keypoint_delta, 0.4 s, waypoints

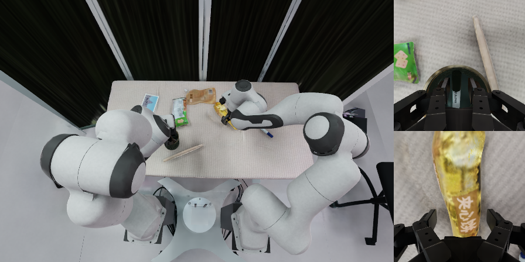R 207 1115 525, -1 100 -2, 82 2 57, 72. L -111 1051 392, 36 93 4, 16 -2 -99, 28. Camera 1139, 1 93 38, 100 -1 0

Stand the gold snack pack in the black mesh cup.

R497501503502501507502497508 L498502503495502501494501501
